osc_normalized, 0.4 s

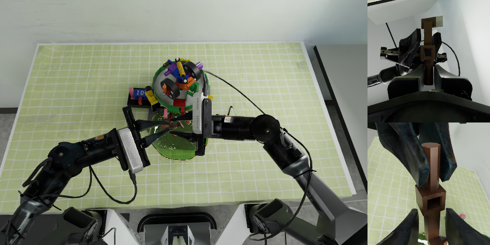R 222 -2 340, 23 88 -41, 91 -4 42, 25. L 202 24 383, 36 -93 -10, 90 31 30, 13. Camera -3 1 868, 41 -4 -91, -4 -100 3

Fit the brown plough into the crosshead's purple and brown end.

[-0.014, -0.064, 0.028, 0.000, 0.000, 0.000, 0.48, -0.002, -0.002, 0.001, 0.000, 0.000, 0.000, 1.00]
